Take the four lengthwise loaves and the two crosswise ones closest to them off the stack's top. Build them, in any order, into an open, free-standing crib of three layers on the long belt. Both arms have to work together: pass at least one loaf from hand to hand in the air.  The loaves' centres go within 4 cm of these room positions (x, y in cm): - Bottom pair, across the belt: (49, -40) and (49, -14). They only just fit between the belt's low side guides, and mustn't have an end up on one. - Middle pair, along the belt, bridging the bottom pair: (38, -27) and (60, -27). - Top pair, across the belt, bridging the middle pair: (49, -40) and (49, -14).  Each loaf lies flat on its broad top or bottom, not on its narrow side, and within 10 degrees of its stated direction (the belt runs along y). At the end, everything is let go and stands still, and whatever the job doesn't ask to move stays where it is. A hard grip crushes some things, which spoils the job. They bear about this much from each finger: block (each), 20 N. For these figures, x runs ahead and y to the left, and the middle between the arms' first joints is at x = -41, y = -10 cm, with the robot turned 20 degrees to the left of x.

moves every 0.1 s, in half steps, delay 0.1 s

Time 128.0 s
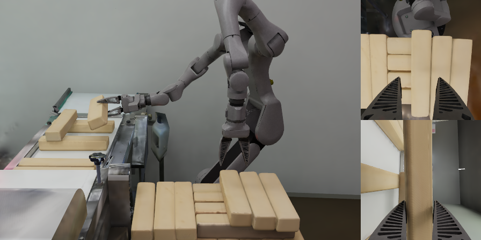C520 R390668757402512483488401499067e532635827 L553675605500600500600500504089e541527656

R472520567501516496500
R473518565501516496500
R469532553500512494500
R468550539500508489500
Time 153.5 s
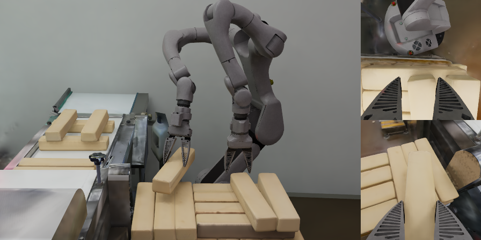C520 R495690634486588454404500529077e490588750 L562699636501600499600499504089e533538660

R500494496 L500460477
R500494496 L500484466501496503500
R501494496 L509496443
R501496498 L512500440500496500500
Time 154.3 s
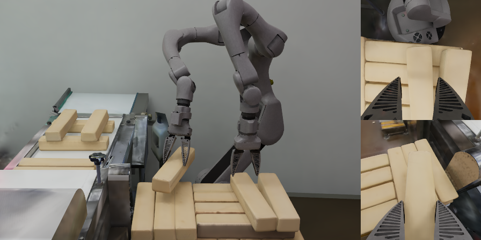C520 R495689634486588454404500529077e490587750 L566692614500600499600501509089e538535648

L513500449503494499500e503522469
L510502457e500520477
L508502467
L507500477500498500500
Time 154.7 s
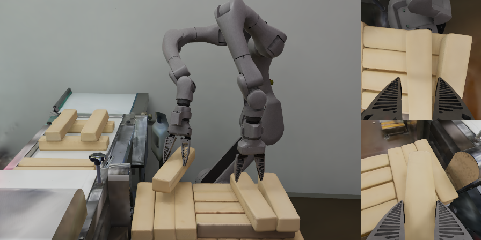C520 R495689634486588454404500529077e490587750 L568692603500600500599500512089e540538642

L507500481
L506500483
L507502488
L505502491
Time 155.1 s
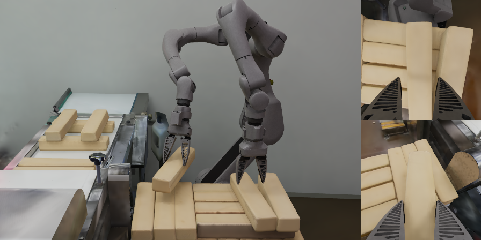C520 R495689633486588454404500529077e490587750 L569692598500600499599501513089e541539639

L505500491
L505500491501498498500
L507500494
L504500495
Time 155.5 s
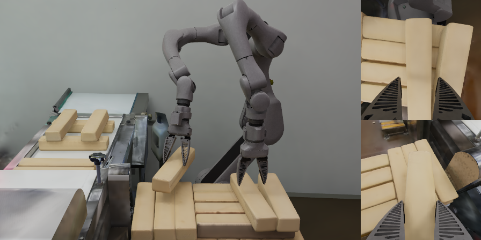C520 R495689633486588454404500529077e490587750 L570692596500600499599500514089e542540638

L504500495
L503500497
hold
L503500503
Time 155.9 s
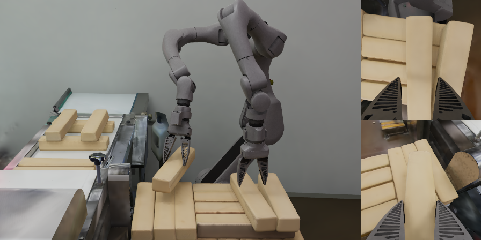C520 R495689633486588454404500529077e490587750 L570692595500600499599500514089e542540637

L503500503
L503500503
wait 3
R496494505
R492490510
R482480519
R477474527500502500500
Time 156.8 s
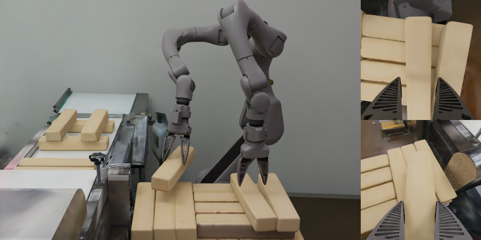C520 R493688635486587453404500529077e489586752 L570692595500600499599500514089e542540637

R468462539500504500500
R459452546502504501500
R453448551501506503500
R452448552e481478555
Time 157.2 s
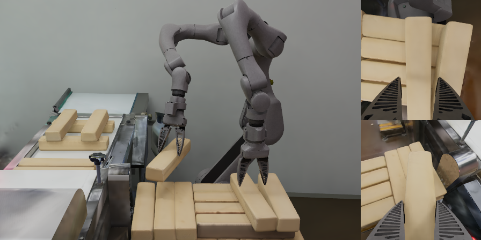C520 R488680642485587454405500531077e485581759 L570692595500600499599500514089e542540637

R452450552500504500500e484482558
R449456555502506501500
R449458555502508501500
R449458555500508500500
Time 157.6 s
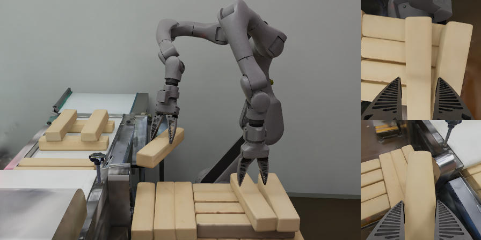C520 R479670652483587455406500535077e482576770 L570692595500600499599500514089e542540637

R447462555500508500500
R450466552500508500500
R468478535
R467482537500506500500e499502532
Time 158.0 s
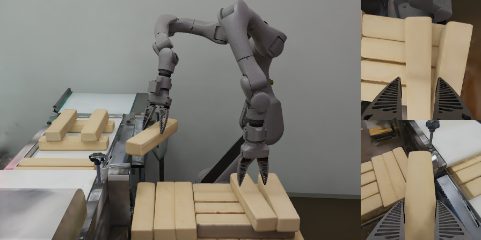C520 R469663662480587455408500540077e481572780 L570692595500600499599500514089e542540637

R461480545500508500500e500504539
R465490540502508501500
R465492540503508499500
R457486546501510498500
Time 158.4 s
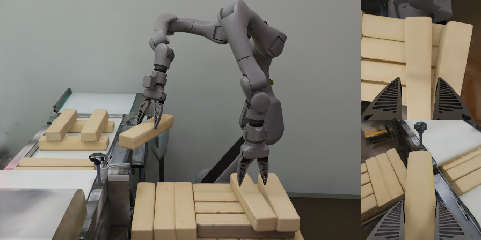C520 R462659669478587456411500545077e481571786 L570692595500600499599500514089e542540637

R464488538500508500500
R465492540502508501500
R457496550503510499500
R463498541503508499500
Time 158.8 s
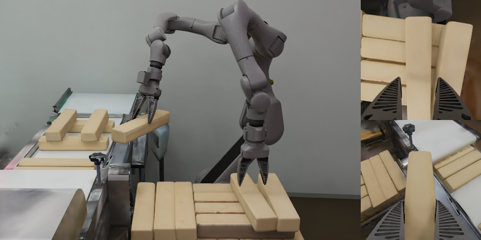C520 R455656676475587457414500550077e482570792 L570692595500600499599500514089e542540637

R461500541500510500500e503512525
R455500549500512500500e506514530
R463504541503510499500
R463502541503510499500
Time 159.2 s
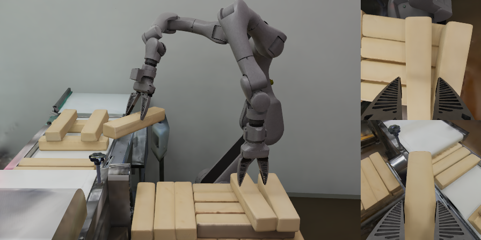C520 R446655684472587459417500556077e483571798 L570692595500600499599500514089e542540637

R454500547502512501500
R462500539502510501500
R460502543502510501500
R452502552502512501500
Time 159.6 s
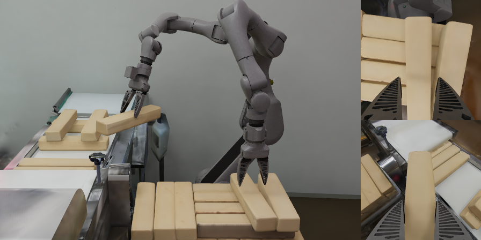C520 R439654691470587461422500562077e484571801 L570692595500600499599500514089e542540637

R460504543503508499500
R463502541501508498500e505514515
R455502549500512500500e506516519
R464508544502510501500
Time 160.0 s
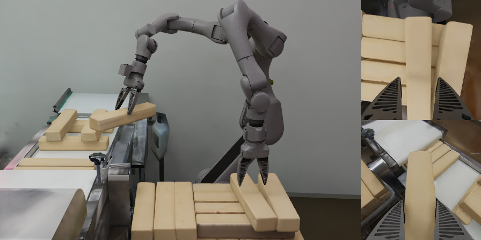C520 R430653699467587463426501567077e485572805 L570692595500600499599500514089e542540637

R464508544503510499500
R457506552503512499500
R467506543503510499500
R468506545502510501500
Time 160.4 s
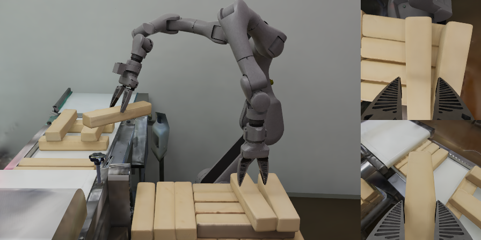C520 R422653707464587466432500573077e486573808 L570692595500600499599500514089e542540637

R460504555500512500500
R467504547500510500500
R470506546503510499500
R464508555503512499500
